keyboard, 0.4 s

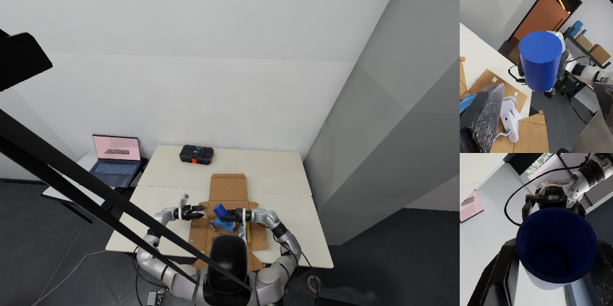R -32 809 358, -99 12 5, -11 -63 -77, 50. L -125 791 370, 99 -10 4, -4 -65 -76, 73. Camera 1034, 0 72 69, 100 0 0

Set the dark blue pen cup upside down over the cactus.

R> x41 L> d24 r1 w5 k1 q2 l1
